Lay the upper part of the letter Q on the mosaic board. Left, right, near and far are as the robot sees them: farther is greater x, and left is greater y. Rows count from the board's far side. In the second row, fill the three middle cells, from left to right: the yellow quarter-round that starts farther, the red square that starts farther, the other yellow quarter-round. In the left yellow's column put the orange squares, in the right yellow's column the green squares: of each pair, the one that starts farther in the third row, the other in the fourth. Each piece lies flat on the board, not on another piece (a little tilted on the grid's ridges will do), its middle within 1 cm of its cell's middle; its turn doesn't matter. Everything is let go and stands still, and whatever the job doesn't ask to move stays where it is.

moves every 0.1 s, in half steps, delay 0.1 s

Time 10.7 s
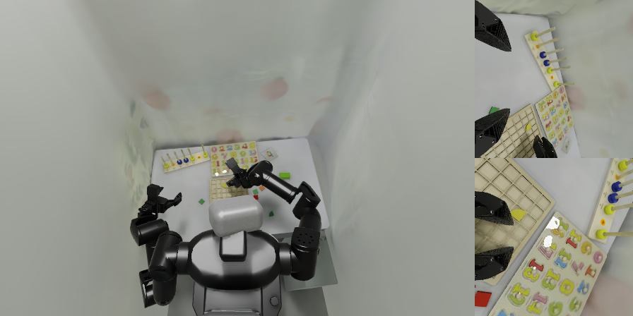C561 R487848407469587538577500564036e570770336 L413808376525560576595500469093e417795257

R565494521500520502500
R563496521500520500500
R563502521500520500500
R561506519500520502500e517516477
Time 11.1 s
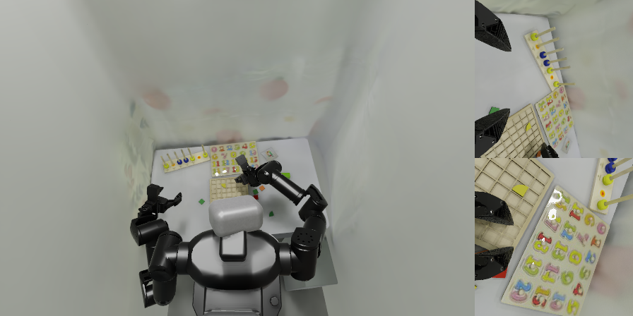C561 R500847411474587542585500552036e576771333 L413808376525560576595500469093e417795257

R539506510500514500500e507514484
R532508508500512500500
R533510510500512502500
R541512512500512500500
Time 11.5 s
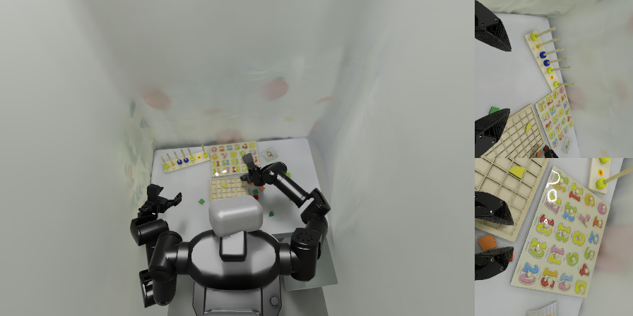C561 R508848413478587545590500544036e578773330 L413808376525560576595500469093e417795257

R524510507498508500500
R516510505498506500500
R516512507500506500500
R516512505
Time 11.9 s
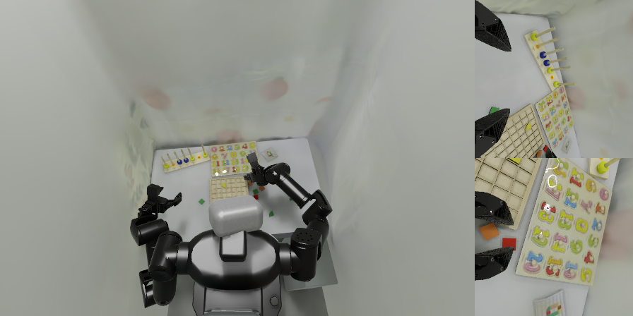C561 R514850415481587546592500538036e579773329 L413808376525560576595500469093e417795257

R514512503500504500500
R514508503
R510510502
R508510504500504500500
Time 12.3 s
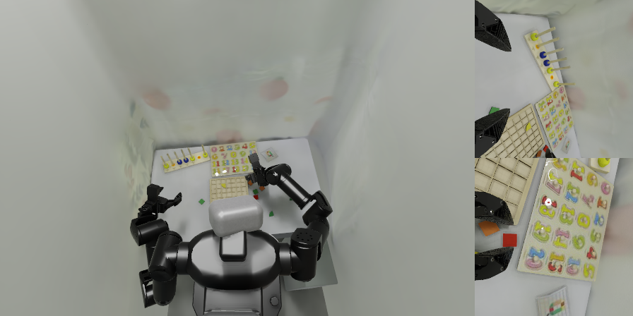C561 R516852416482587546593500536036e580773329 L413808376525560576595500469093e417795257

R506514502e494510492
R504514500
R500508498
hold
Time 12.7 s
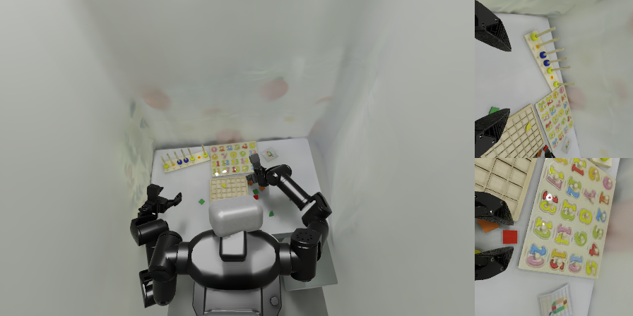C561 R517854417483587546594500535036e579775328 L413808376525560576595500469093e417795257

hold
hold
R500516502
R502532504
R502532498
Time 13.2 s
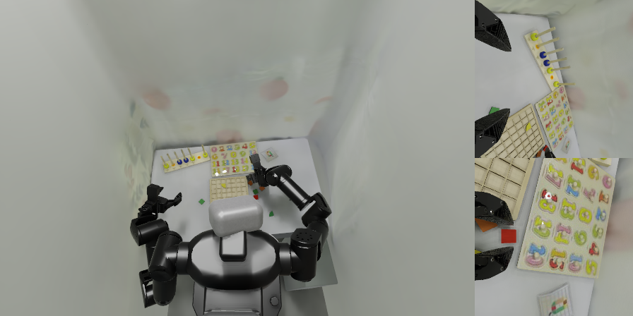C561 R518856417482587547594500534036e579775328 L413808376525560576595500469093e417795257

R500522496
R498510498500500500472
R498506498500500500472
R500504498500500500480
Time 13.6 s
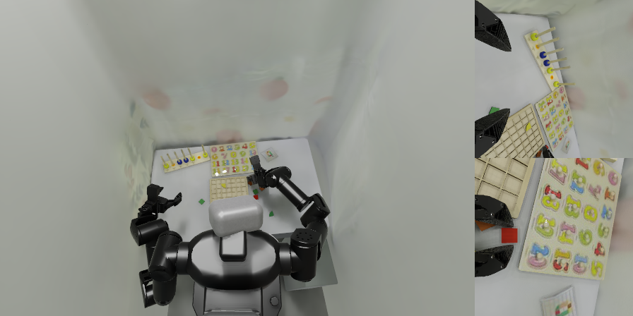C561 R518859417483587547594500534027e578776327 L413808376525560576595500469093e417795257

R500502498500500500487
R494488494500496500487
R490474492500490500487
R476466491500476500490
